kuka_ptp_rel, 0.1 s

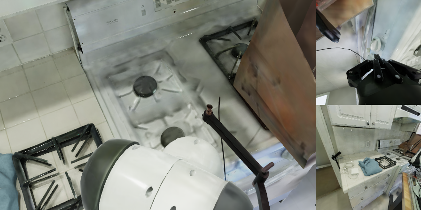R joints -69 13 -14 -170 -6 211 44, 411 53 -11, 46 5 -89, 42 87 27, 0. Camera 19 -39 1013, 46 31 -83, 56 -83 0

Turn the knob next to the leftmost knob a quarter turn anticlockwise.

PTP_REL {A1 0.29, A2 1.42, A3 -0.40, A4 1.22, A5 1.08, A6 0.97, A7 -1.03}
